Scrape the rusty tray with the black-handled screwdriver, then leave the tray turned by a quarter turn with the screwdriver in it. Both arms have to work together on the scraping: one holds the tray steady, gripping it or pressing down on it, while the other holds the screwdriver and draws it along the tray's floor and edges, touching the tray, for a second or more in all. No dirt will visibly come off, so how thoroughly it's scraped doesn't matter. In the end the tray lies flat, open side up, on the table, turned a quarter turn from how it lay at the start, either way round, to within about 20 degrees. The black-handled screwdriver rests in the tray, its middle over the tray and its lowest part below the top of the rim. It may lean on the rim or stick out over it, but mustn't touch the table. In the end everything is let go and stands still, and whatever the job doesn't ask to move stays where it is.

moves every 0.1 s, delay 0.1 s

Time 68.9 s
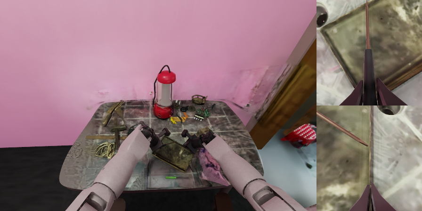C544 R545720384449580532553500585002e587634267 L505705376538591519547498412018e450637264 E500544

R502479498500504500498 L491492496503496499490
R503482495501511500498 L492501489503495497490
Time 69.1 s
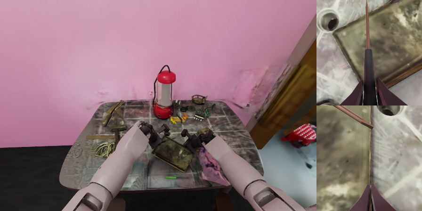C544 R544716383450580533555501584002e588635265 L503700378538589524550502414018e448638262 E500544

R509493490501518500498 L494506482502495496490e499515473
R506499486501519500498 L494505482502495496490e501515472
